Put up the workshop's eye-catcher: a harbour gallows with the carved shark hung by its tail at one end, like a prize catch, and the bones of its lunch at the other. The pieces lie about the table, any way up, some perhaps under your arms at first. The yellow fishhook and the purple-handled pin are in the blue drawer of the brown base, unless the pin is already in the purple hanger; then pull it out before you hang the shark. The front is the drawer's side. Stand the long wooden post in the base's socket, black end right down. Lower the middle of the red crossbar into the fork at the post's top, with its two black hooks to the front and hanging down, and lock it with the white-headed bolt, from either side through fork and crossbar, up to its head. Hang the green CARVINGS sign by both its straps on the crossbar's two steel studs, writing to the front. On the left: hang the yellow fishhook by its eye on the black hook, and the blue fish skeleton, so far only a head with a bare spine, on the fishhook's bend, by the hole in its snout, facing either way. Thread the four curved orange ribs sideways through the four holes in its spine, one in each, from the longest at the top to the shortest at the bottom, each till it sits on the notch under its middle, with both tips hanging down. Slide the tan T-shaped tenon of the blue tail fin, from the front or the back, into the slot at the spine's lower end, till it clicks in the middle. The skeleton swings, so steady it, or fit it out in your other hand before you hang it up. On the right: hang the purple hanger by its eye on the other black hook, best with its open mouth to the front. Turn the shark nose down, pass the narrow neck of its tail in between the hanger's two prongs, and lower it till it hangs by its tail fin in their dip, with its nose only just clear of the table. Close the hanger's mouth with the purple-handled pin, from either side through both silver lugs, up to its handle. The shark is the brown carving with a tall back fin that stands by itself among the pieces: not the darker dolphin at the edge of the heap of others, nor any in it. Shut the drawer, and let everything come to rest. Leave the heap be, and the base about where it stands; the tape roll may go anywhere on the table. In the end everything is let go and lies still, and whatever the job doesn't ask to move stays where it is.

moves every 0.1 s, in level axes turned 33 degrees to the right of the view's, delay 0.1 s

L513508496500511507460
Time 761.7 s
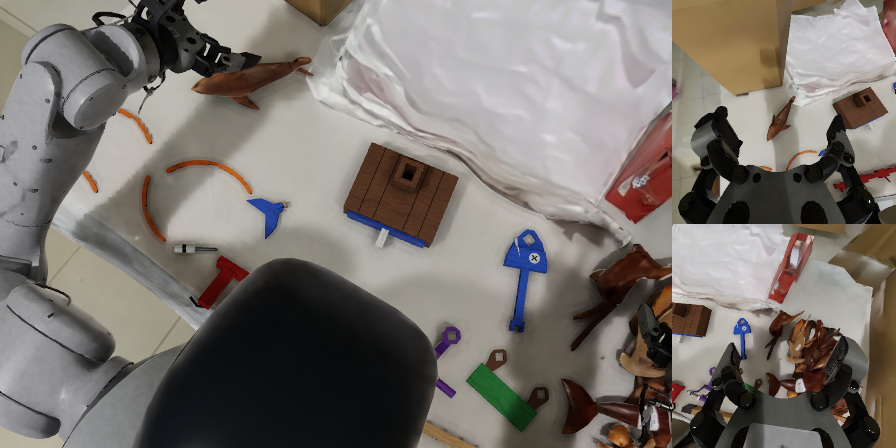C568 R590616319478561576596500528121e610625209 L414608319518559579597501477121e397618206

L526517491500521515460
L531522489500524517460e478479486
L532522489500525517460e475475490
L534526486499528521460
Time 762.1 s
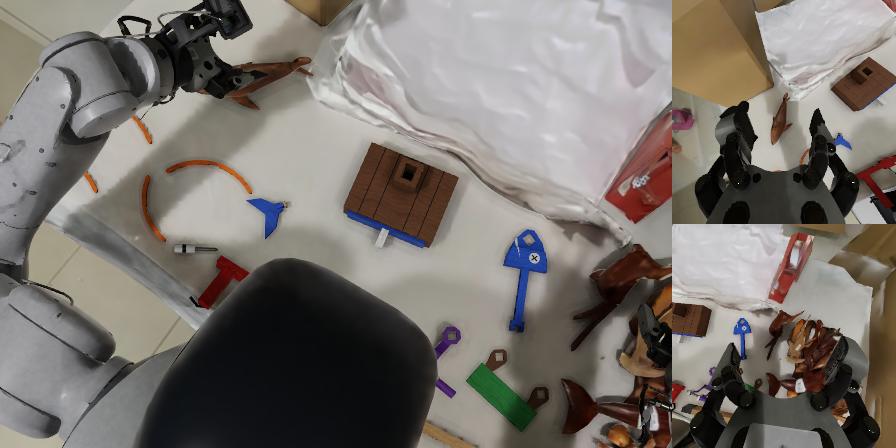C568 R590616319478561576596500528121e610625209 L425613316528562573585520451069e393614203

L538527485499530522470
L540526486499531522486
L540525487500532522500
L540525487501532522500
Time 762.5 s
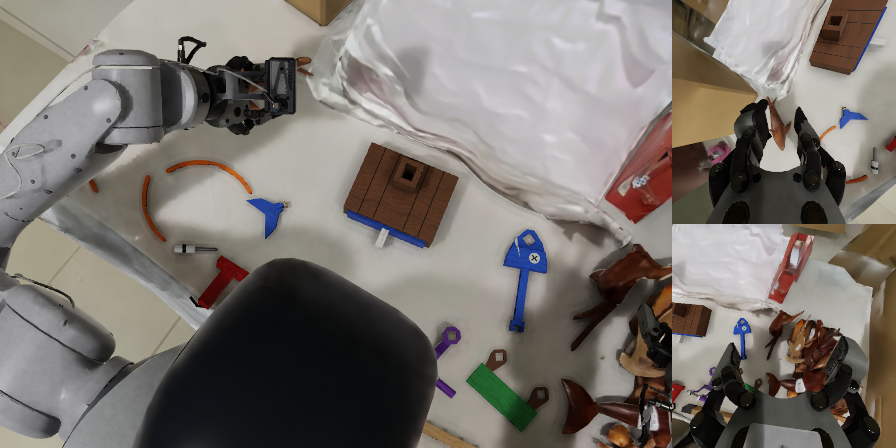C568 R590616319478561576596500528121e610625209 L440625310536573558544541420032e387606207

L541525487501532522500e495484532
L541524487500532522500e499486538
L538525487500532523500
L541524488501532522500
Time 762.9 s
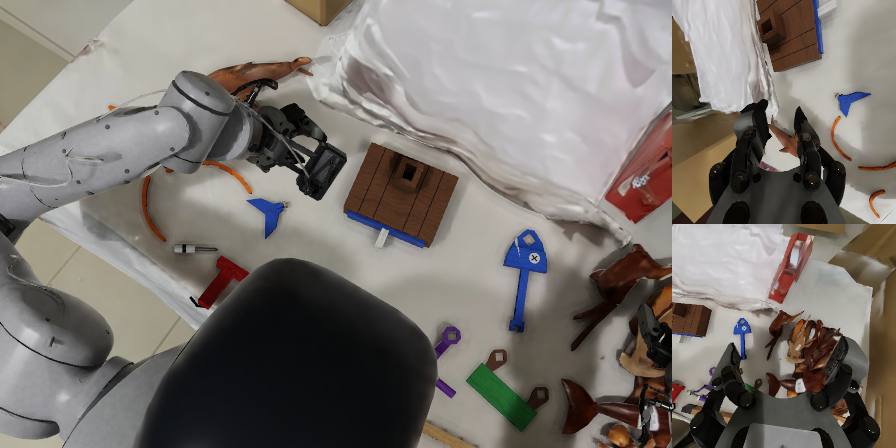C568 R590616319478561576596500528121e610625209 L457636304533585541488547413032e386600220

L540524487501532523500
L536526488501534525500e515440569
L538527488501536527500e532432576
L536526489502535527500e547434574
